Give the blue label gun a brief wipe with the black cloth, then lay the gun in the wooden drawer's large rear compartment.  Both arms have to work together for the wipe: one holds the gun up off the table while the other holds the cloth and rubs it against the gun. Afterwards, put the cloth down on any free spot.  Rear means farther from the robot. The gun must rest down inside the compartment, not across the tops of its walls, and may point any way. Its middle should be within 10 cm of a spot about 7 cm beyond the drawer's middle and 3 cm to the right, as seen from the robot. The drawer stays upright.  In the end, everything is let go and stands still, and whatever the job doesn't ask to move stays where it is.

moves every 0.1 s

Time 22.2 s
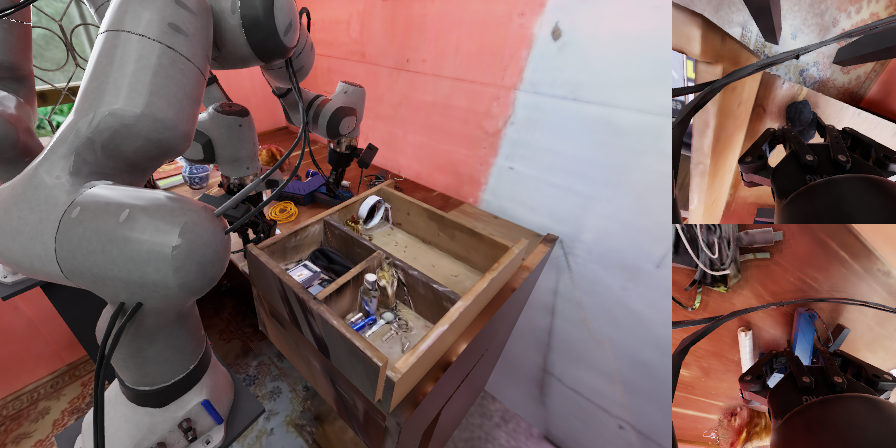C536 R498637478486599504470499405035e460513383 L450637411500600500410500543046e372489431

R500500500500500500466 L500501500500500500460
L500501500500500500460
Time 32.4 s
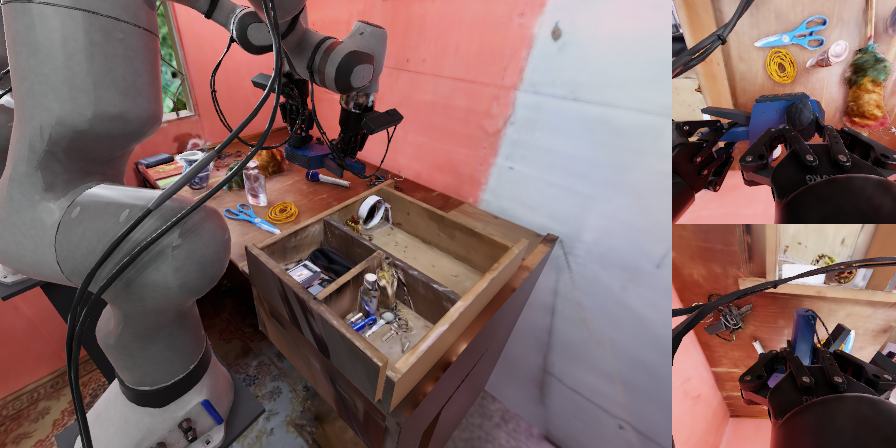C536 R506602460487598512433500426035e457488359 L474591481500600500432500573044e366488443

L516501515
L503501502
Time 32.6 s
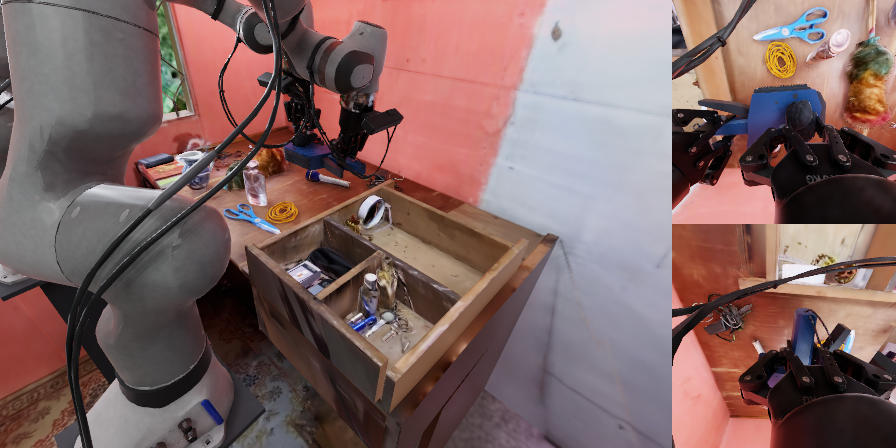C536 R506602460487598512433500426035e457488359 L477592483500600500432500573044e368490444

L493501492
L483500481
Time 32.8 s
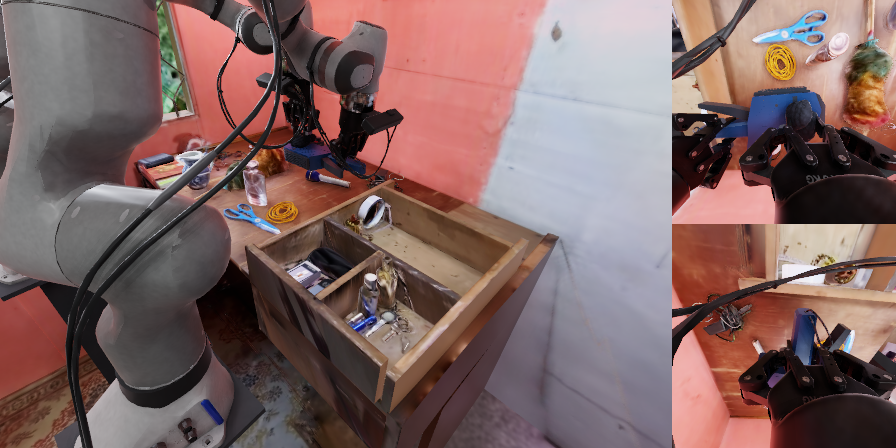C536 R506602460487598512433500426035e457488359 L475592481499600500432499574044e367489443

L480500478
L482502481
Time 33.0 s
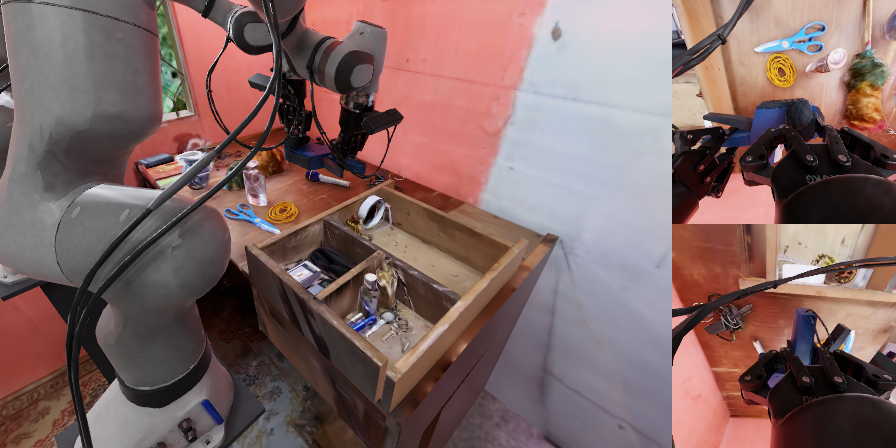C536 R506602460487598512433500426035e457488359 L470591477499600500432499574044e363486440

L486502485
L492493491
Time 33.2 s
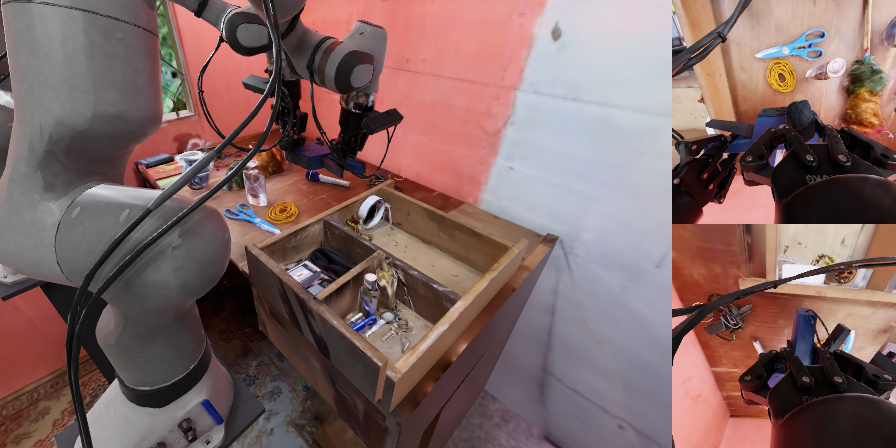C536 R506602460487598512433500426035e457488359 L468591474499600500432499574044e361484438

L496484494
L499475497
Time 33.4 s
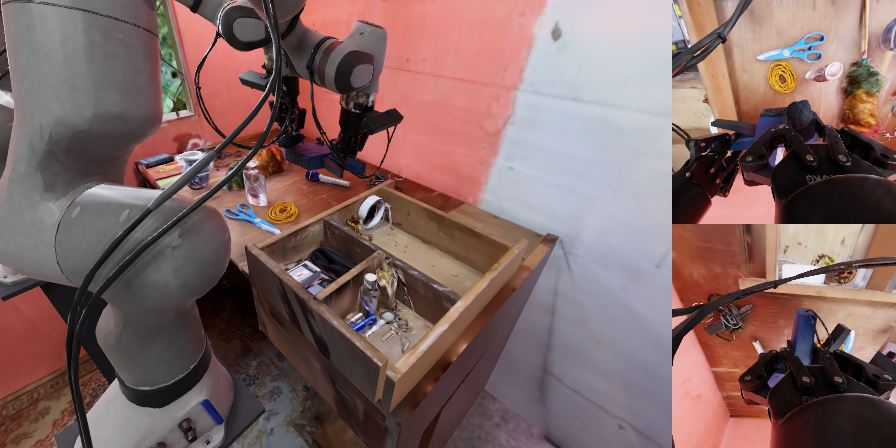C536 R506602460487598512433500426035e457488359 L468589474500600501432499573044e360483437

L498473497
L499484498
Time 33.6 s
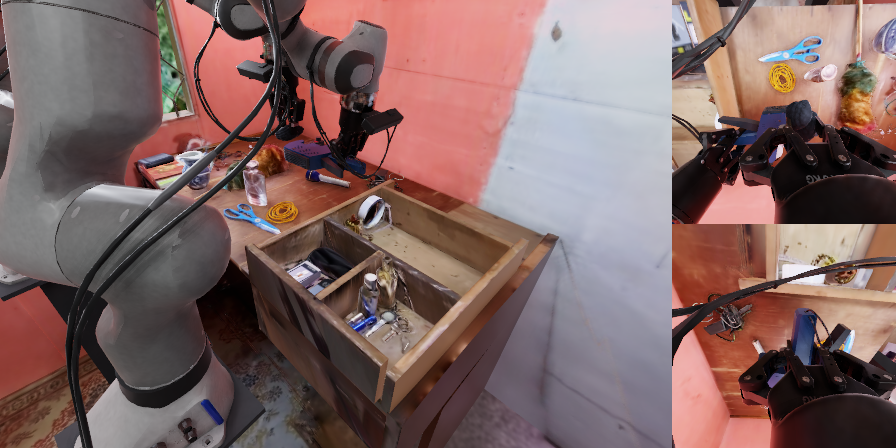C536 R506602460487598512433500426035e457488359 L467582473500600501432499573044e358482435

L500496499
L501504499
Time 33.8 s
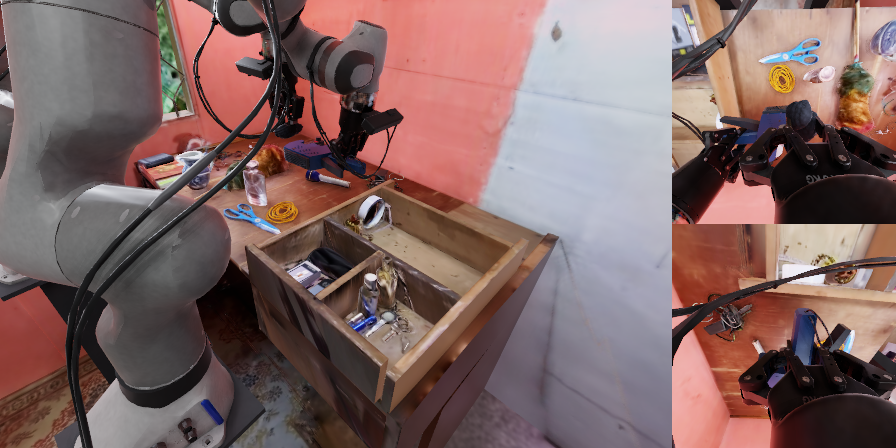C536 R506602460487598512433500426035e457488359 L467582473499600500432499573044e358482435

L502503500
hold
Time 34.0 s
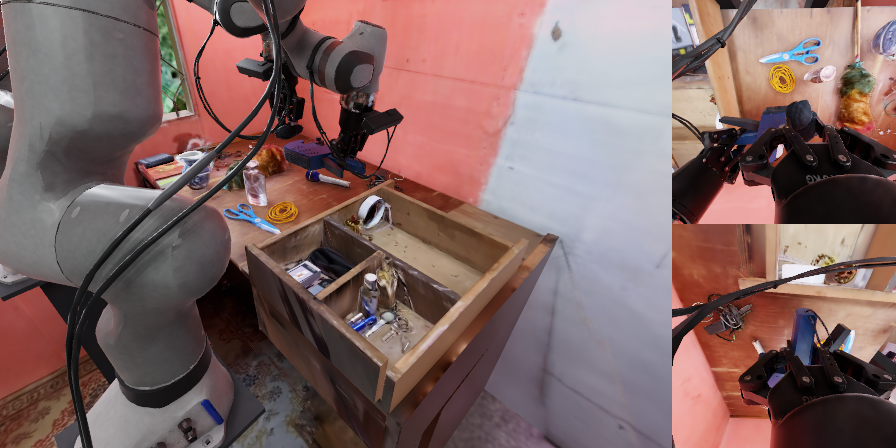C536 R506602460487598512433500426035e457488359 L467582473499600500432499573044e358482435

hold
R507499490500501500490 L503500502
R515497480 L505500504500498500490
